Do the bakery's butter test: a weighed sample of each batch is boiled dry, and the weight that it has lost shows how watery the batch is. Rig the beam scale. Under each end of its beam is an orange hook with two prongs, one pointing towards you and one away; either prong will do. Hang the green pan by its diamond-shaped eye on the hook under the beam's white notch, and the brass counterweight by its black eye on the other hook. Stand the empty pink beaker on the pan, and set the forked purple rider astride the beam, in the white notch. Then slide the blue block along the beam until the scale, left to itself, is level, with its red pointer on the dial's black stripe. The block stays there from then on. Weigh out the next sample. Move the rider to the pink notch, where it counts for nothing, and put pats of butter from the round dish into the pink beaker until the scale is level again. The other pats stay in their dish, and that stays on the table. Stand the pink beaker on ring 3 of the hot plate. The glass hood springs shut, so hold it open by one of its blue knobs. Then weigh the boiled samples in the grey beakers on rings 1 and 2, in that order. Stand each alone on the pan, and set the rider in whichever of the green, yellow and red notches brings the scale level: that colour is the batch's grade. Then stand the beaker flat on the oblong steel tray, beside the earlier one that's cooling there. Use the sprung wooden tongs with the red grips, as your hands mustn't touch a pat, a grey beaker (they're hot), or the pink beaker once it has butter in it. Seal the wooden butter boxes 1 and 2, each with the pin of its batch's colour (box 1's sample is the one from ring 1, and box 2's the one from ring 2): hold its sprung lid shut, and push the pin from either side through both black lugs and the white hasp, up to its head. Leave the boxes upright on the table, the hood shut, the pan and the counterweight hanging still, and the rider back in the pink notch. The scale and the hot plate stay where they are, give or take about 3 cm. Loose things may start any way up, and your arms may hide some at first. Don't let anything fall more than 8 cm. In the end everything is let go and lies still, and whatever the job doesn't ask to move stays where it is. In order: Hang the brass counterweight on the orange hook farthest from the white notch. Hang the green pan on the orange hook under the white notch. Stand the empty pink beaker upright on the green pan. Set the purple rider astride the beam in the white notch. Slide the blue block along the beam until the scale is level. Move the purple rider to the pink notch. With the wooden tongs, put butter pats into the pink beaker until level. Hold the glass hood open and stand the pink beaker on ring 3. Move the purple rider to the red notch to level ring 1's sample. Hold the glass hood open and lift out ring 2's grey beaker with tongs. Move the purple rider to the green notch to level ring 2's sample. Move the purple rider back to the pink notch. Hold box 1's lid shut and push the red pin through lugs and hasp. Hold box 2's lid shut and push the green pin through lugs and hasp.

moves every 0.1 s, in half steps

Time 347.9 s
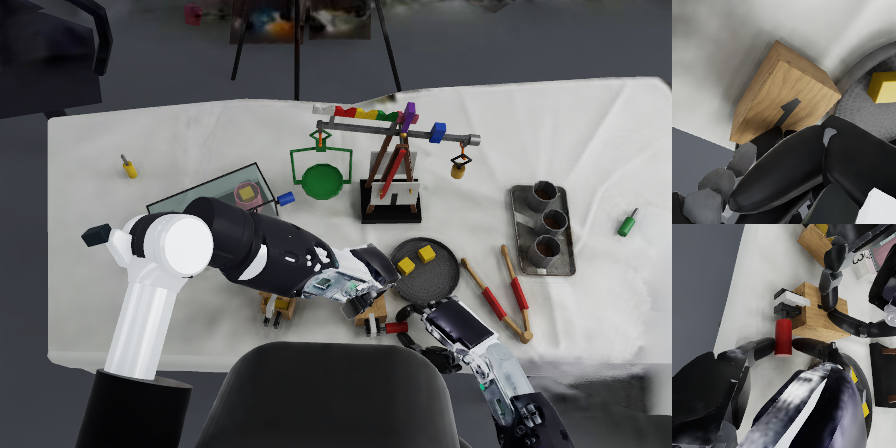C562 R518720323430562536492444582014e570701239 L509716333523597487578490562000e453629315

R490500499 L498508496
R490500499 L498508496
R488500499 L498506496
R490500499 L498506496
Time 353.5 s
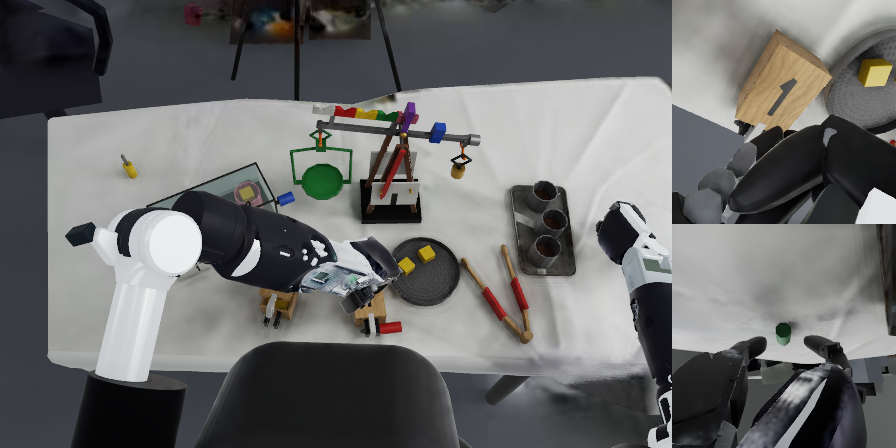C562 R617721363546566560423497563038e593675272 L508710332522597487578491562000e451624313

R511518519500500500493
R509514517500500500493
R507508512502500500478
R500504506502500500479
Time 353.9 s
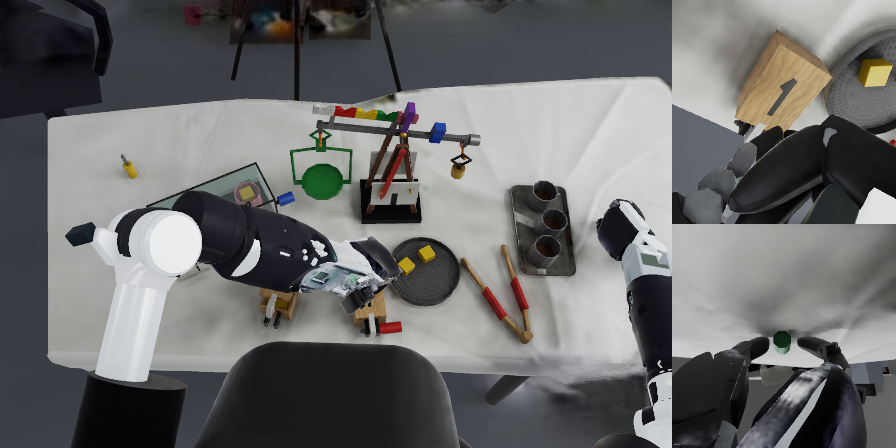C562 R619724366546565560423496563022e591675277 L508710332522597487578491562000e451624313

R500500502500500498479
R500500500500500500486
R502500500500500500492
R502500500500500500492
R502500500500500500492
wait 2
R494472496 L478486501
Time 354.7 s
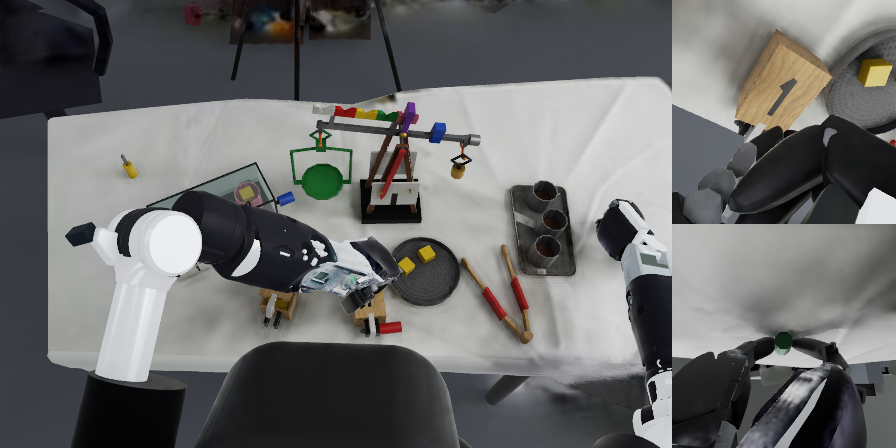C562 R618723366546566560422497563014e591675276 L508709332522597487578491562000e450623313

R488446495500498498492 L456470503
R465422482502494496492 L419462511
R440412472500490496492 L395460513
R426410465500486494492 L383482516
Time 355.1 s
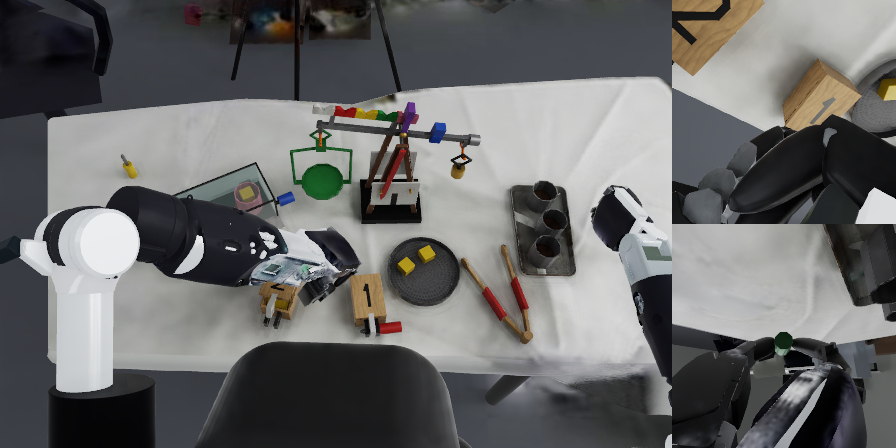C562 R608706363544564563419498559014e597671268 L491703333522597486578491561000e437617309

R419410463500484494492 L383502516e396504477
R409424460499478492492 L405520512e411524488
R401434458501472488492 L428528507498494498500
R393452457501464486492 L464518502
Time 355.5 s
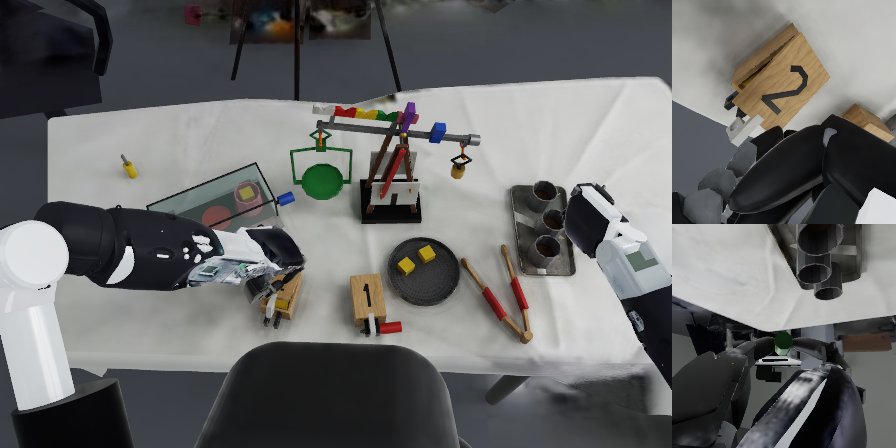C562 R588690355536561571410503543014e601666261 L474706335522597487578491562000e423619306

R387464455501460486492 L488506501
R383480453501456484492 Le482514499
R381488453501452484492 Le480518499
R379502454501448484492 L496502500
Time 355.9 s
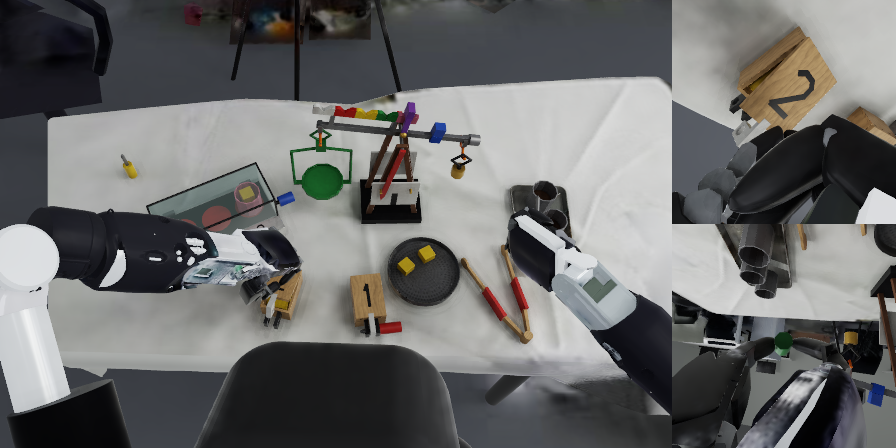C562 R563686346517557580402514511014e602663260 L473706335522597487577491563000e421621306

R377506458503446482492
R379518458503444482492
R377524460505442484492
R379532460505442486492
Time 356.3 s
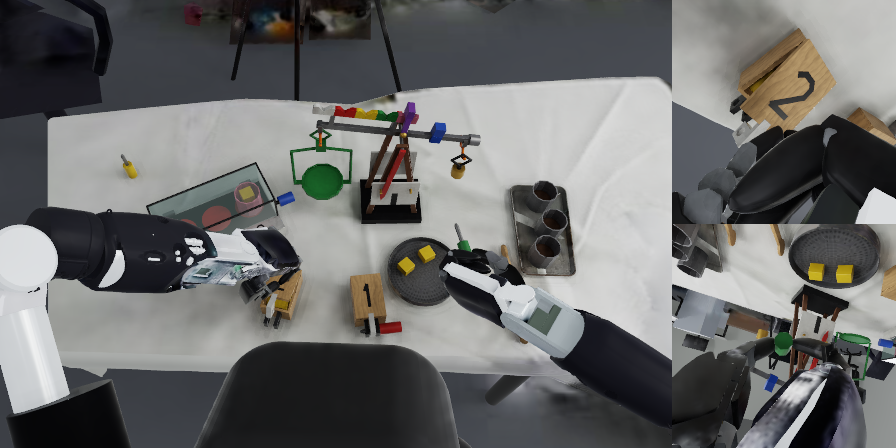C562 R538691337491554584408528472014e601663266 L473706335522597487577491563000e420621306

R379536462505442486492 Le486514501
R381542461505442486492 Le486514501
R383546463505440486492e465492582
R385552463505440486492e456486591
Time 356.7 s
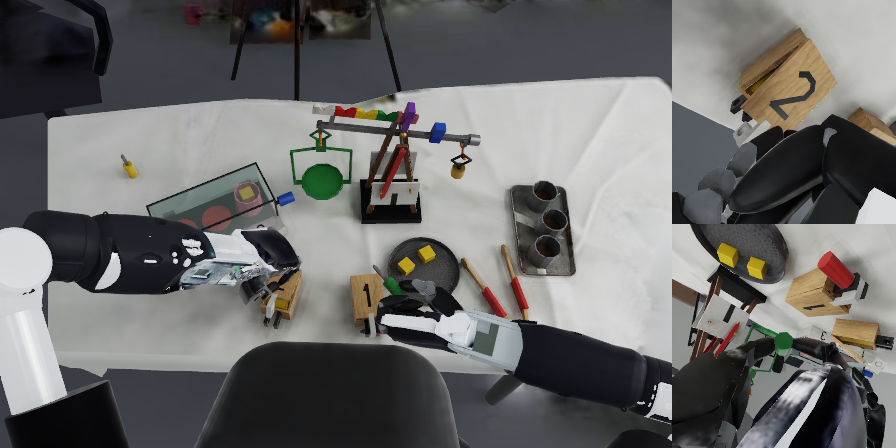C562 R514702328462554575432538437014e594665279 L473706335522597487577491563000e419622305

R388552469509440483492
R390558469507442486492
R396562469505444488492
R420556475503456492492e430486571
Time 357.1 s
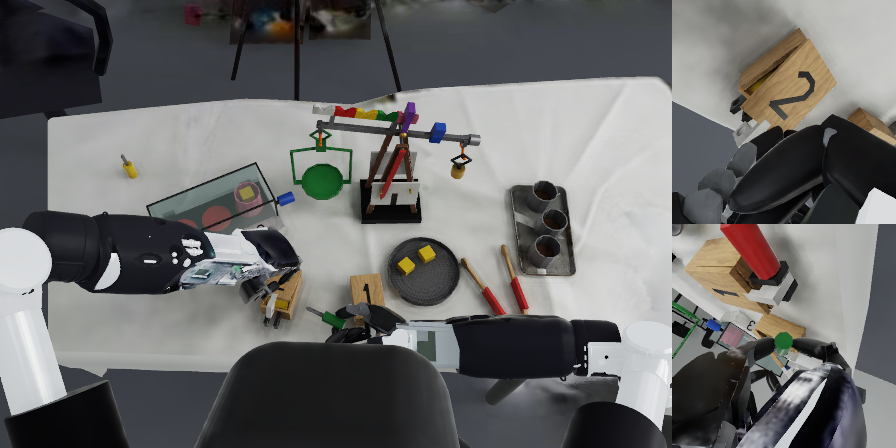C562 R493714322440557557466546418014e582666294 L473706335522597487577491563000e418622305

R443546484502468494492e439482556
R472522494502484496492
R490504499
R500500500
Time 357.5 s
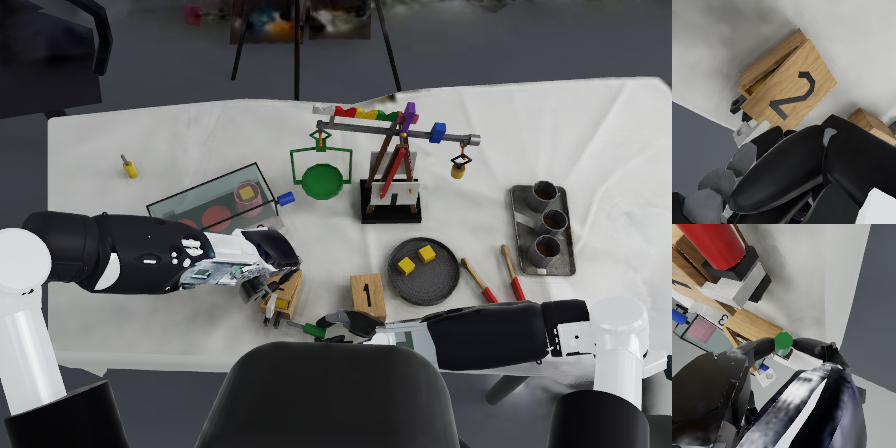C562 R488719321436557551476548416014e575664301 L473706335522597487577491563000e418623306

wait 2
R498506500500496498492 L500510500
R496508500500494498492 L500518500
R494506502500494498492 L502520500
R496506500e479468523 L500516500
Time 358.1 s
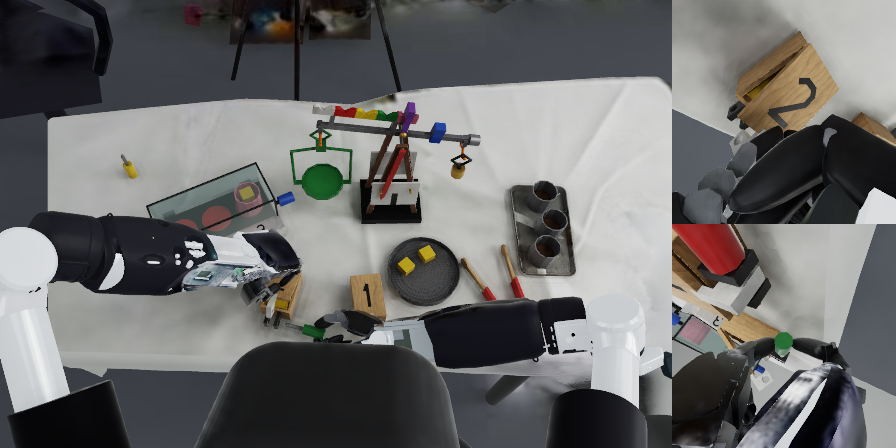C562 R487720321435559548479547414014e574664302 L473709335523597487577490563000e419624307

R496504500e478460527 L500516496
R494498506 L500516494
R494498504 L498514494
R496500500 L498512494e492514503
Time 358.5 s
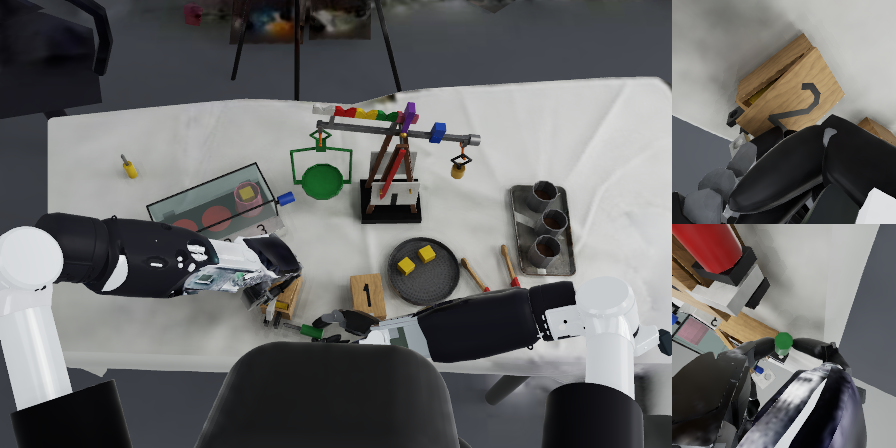C562 R486720321435559548480548414014e571659305 L473711335522597487577490563000e419626307

R496500500e479470519 L498512494e492516503
Re475462522 L500508496
R496494504 L500508498
L500508498
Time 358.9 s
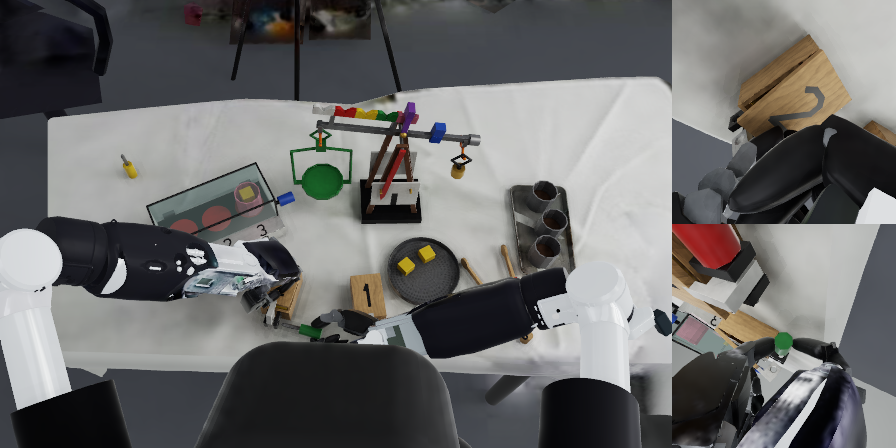C562 R486720321435558548480548415014e568654308 L473713334522597487577491563000e418628308

L500510496
Re483474513 L500510496
Re479468515 L500510496
R498496502 L500510498
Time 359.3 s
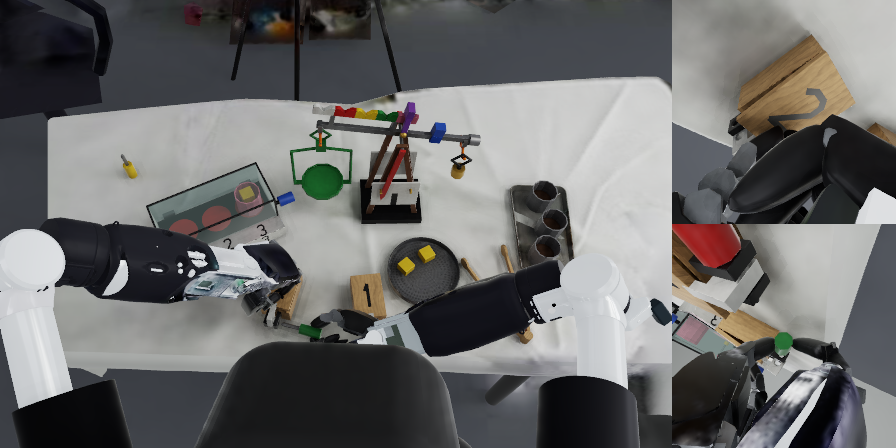C562 R486720321435558548480548415014e566652309 L473715334523597487577490563000e418629308

L500508498
L500510498
Re485478509 L500510498
Re483476509 L500510498
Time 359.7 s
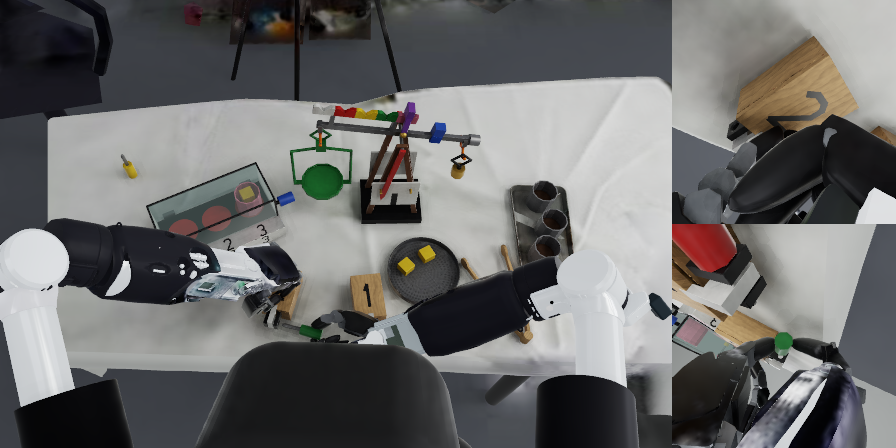C562 R486720321435559548480548414014e565651309 L473716334523597487577490563000e419630309

L500510498
L498508498
L498506496
L498506496
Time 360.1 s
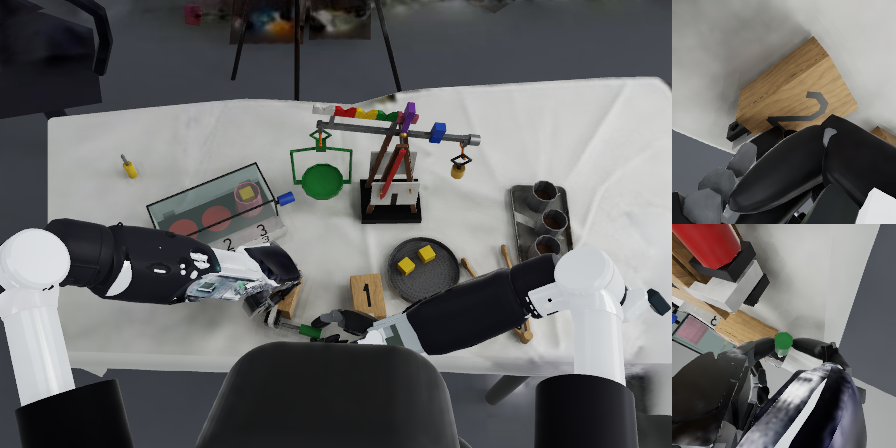C562 R486720321435559548480548415014e564649310 L473716334523597488577490563000e419630309

L498508496
L498506496
L498506496
L498506496
L498506496
R498500502500496498492 L498506496
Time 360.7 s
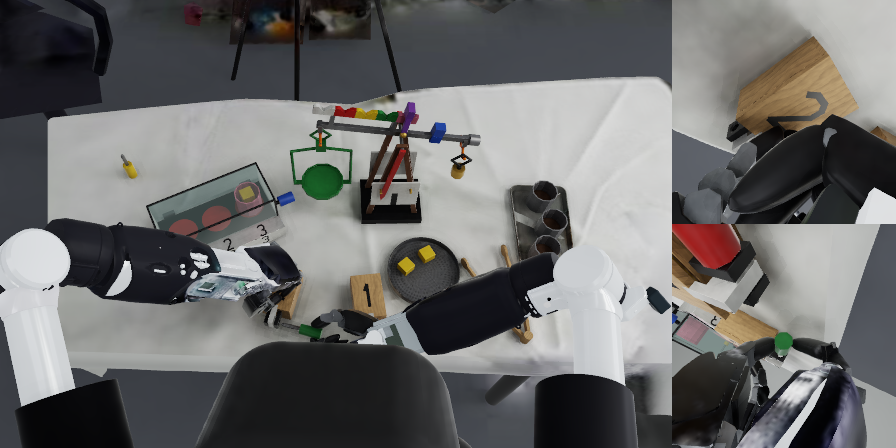C562 R486720321435559548480548414014e563649310 L473716334523597488577490563000e419630309

R496500504500494498492 L498506496
R496500506 L498506496
R494500504 L498506496
R492500503 L498506496
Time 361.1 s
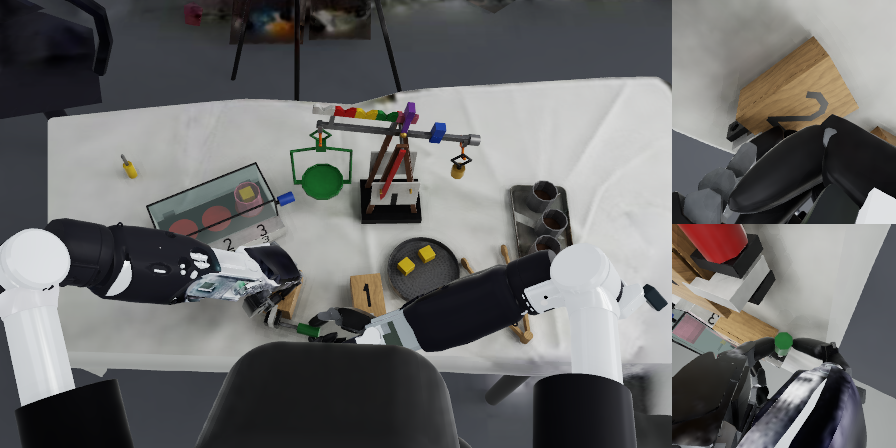C562 R485720322434559547482548414014e562648311 L473716334523597488577490563000e419630309

R492500503e484490507 L498506496
R492500503e482490507 L498506496
R488500503 L498508496
R492500503 L498506496
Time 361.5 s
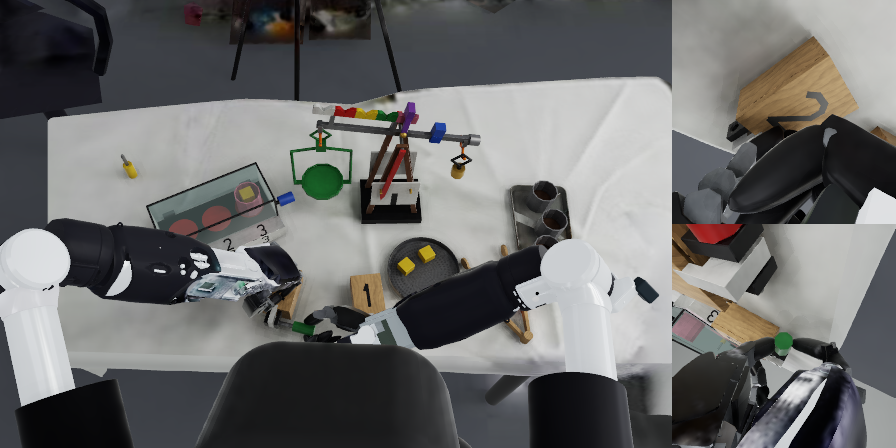C562 R483720322434559547482548414014e560647311 L473716334523597488577490563000e419630309

R500500500 L498506496
R500500500 L498506496
L498506496
L498506496
R496500502 L498506496
R492500505 L498506496
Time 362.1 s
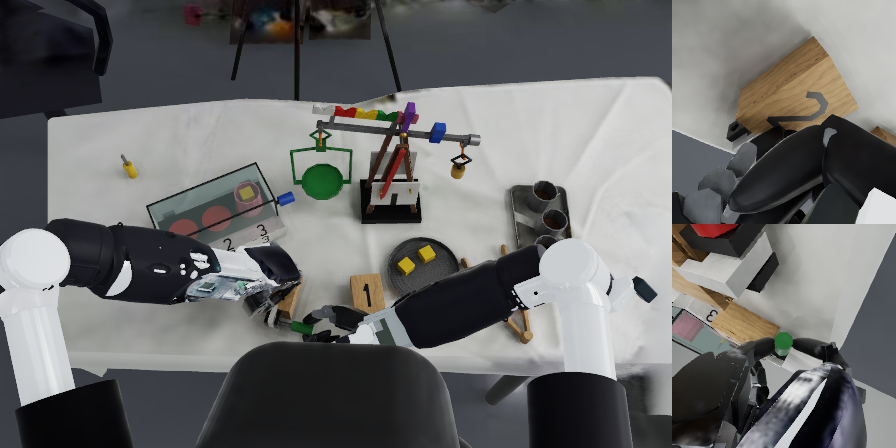C562 R482720323434559547482548414014e559647312 L473716334523597488577490563000e419630309

R490500505 L498506496
R488500503 L498506496
R492500503 L498506496
R492500503 L498506496
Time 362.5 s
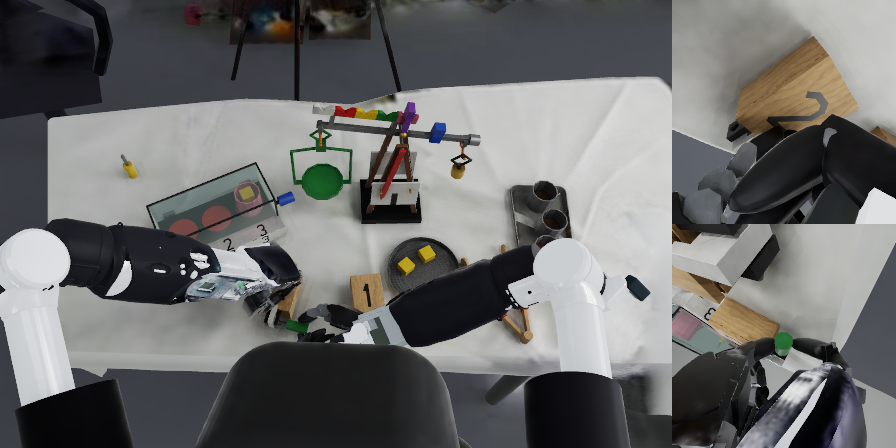C562 R481720323434559546482548414014e558648312 L473716334523597488577490563000e419630309

R490500505 L498506496
R492500503 L498506496
R492500503 L498506496
R488500505 L498506496
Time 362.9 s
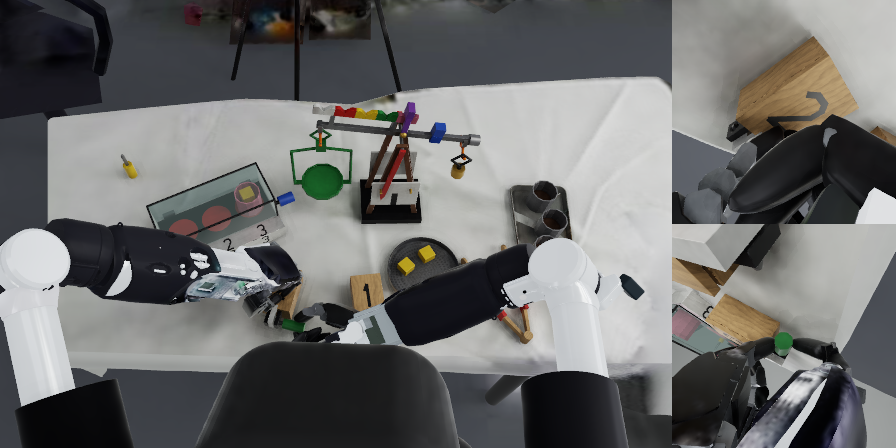C562 R479720324434559546482548414014e557648312 L473716334523597488577490563000e419630309

R490500503 L498506496
R492500503 L498506496
R490500503 L498506496
R492500503 L498506496
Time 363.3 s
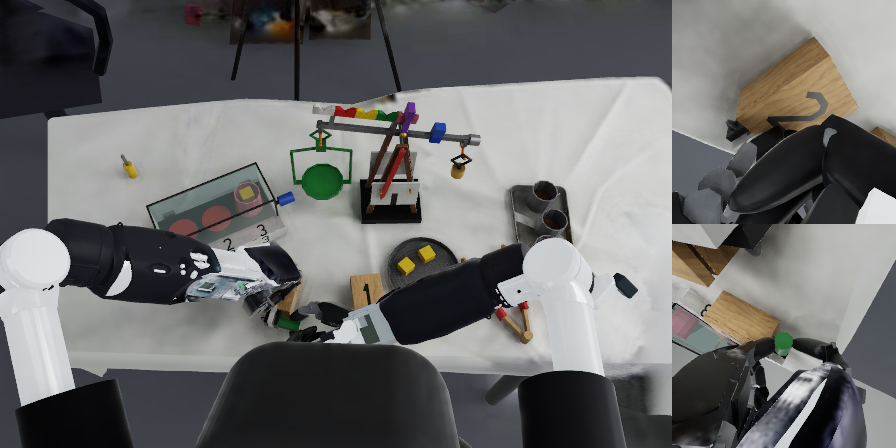C562 R478720324434559547482548414014e556649313 L473716334523597488577490563000e419630309

R500500500 L498506496
R500500500 L498508494
L498508494
L498506494
L498492494
L498476494
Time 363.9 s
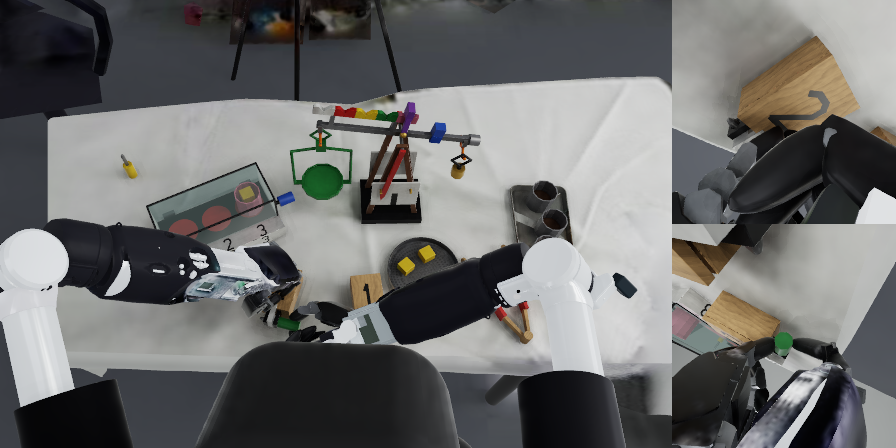C562 R477720324434559547482548414014e555649313 L473715334522597487577490563000e418629308

R500500500500500500514 L500466496
R500500500500500500506 L502462500
R500500500500500500519 L502476500
R500500500500500500519 L502492500
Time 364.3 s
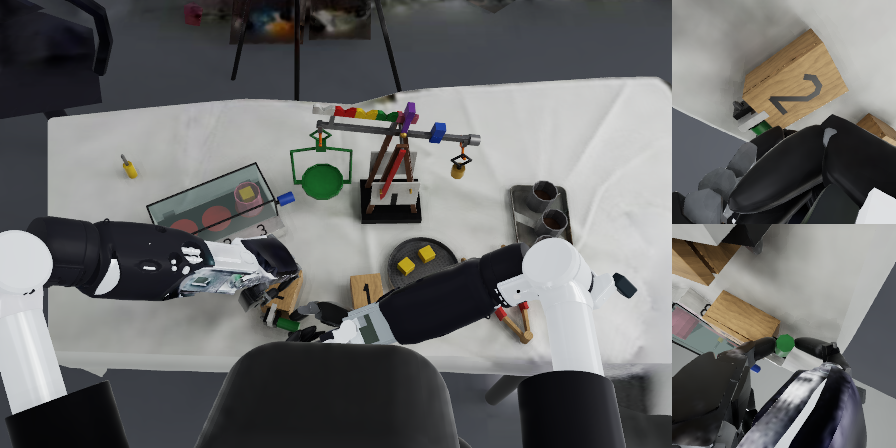C562 R477720324434559546482548414021e555649313 L472710334522597487577490563000e417626306

R500500500500500500511
R500500500500500500505
hold
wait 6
R513488491 L486482499500500500514
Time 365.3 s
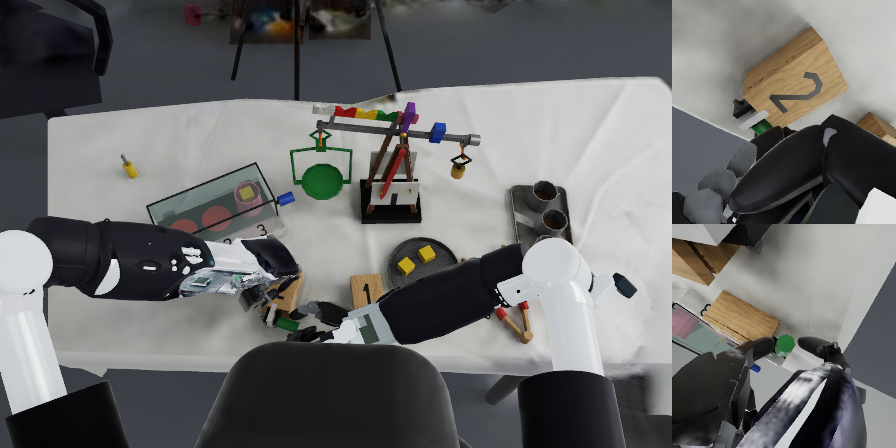C562 R477720324434559546482548414025e555649313 L473710334522597487577491563000e417626306

R525476482 L474464498500500500508
R549464487502504498500 L450460499502500500512
R566456492504506498500 L436466496502500500512
R584450503506508496500 L427470493500498500523
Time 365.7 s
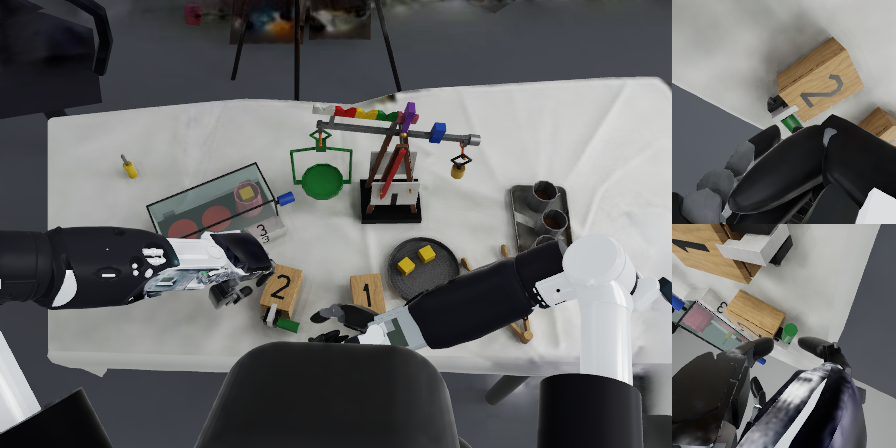C562 R488712321435559548481549415025e566641309 L462702332523596486578491562014e408621297

R595448508506508494500 L427472493500498500519e434502438
R601450512508510494506 L432476494502498502523e438510440
R603452511508512495506 L439480492500496500517
R607464509508512494508 L466488496500498498510
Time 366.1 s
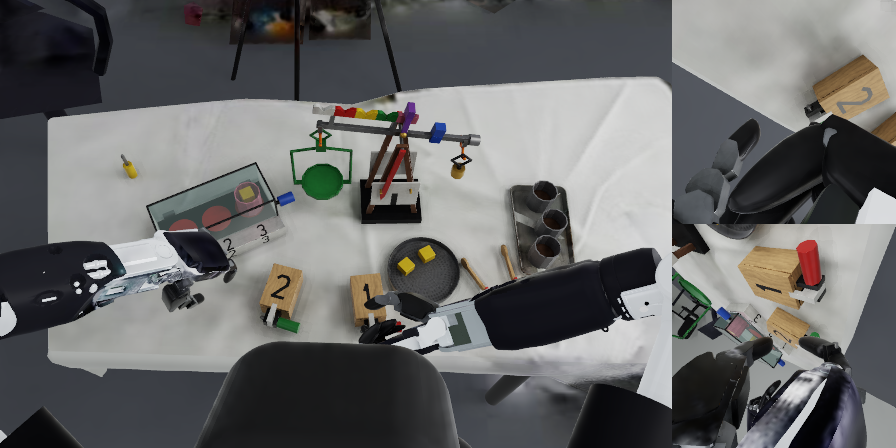C562 R508703322441560555478553418028e581629298 L450697330522597486578491562037e398621287

R613472507509514491507 L488496501
R613482505508514494510
R608490503508514494508
R588494502506512494508 Le490512497
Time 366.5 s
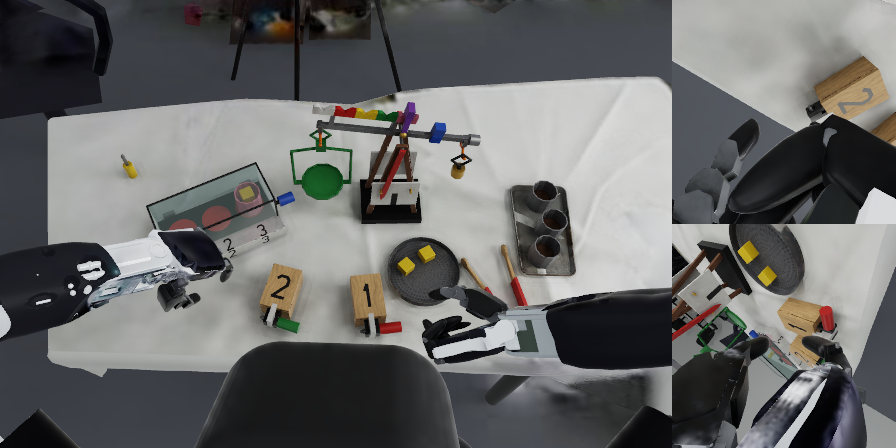C562 R528700323448559562475559423034e592622284 L449697330523596486578490562037e397621286

R566494502504508496507 Le490514495
R534496502504504498506
R512498501
hold
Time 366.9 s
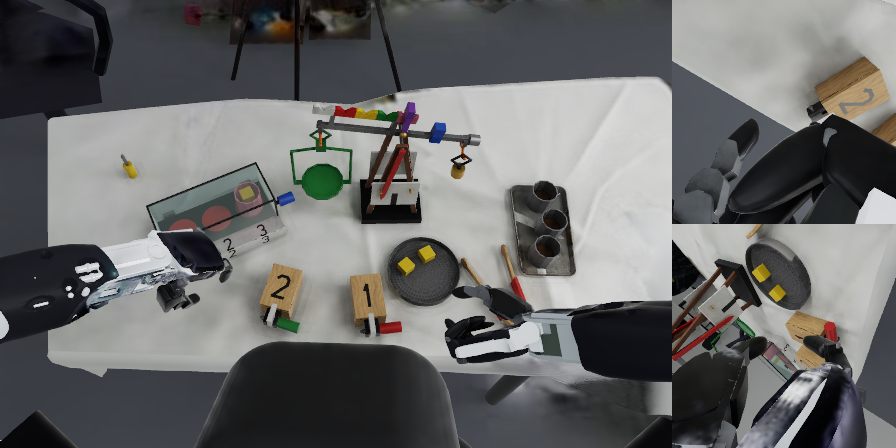C562 R536699323451559565474560425037e595621278 L449697330523596487578490562037e396622286

Re494494504
Re494494504
hold
hold
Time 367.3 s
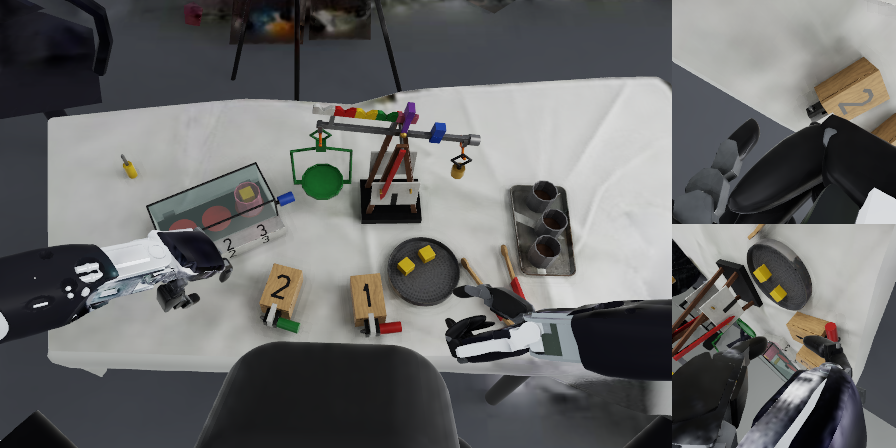C562 R537699323452559565473561425037e594620279 L449697330523596487578490562037e396623285

hold
hold
hold
hold
hold
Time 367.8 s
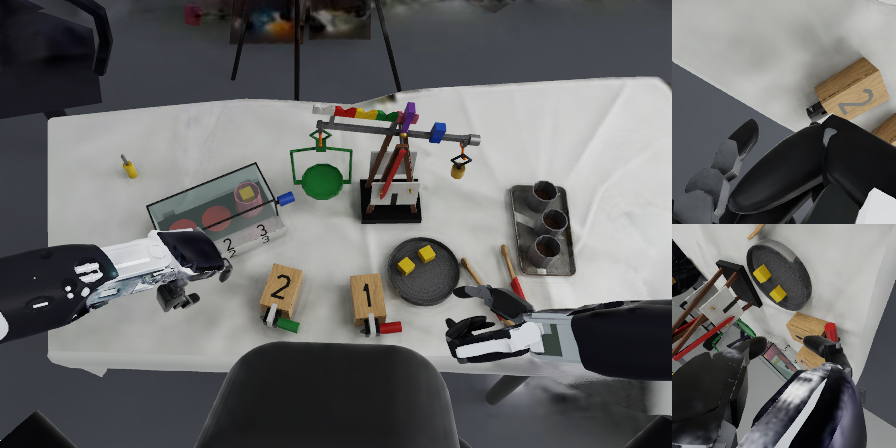C562 R537699323452559565473561425037e594620279 L449697330523596487578490562037e396623285

hold
hold
hold
hold
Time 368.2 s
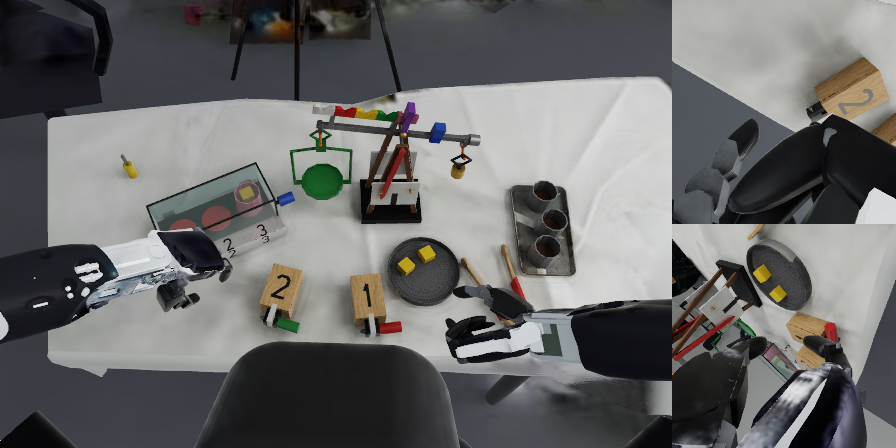C562 R537699323452559565473561425037e594620279 L449697330523596487578490562038e396623285

hold
hold
hold
hold
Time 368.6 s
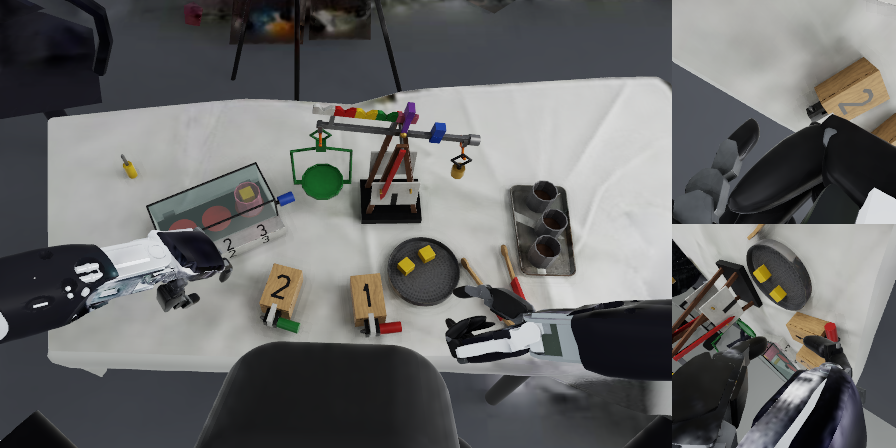C562 R537699323452559565473561425037e594620279 L449697330523596487578490562038e396623285

done
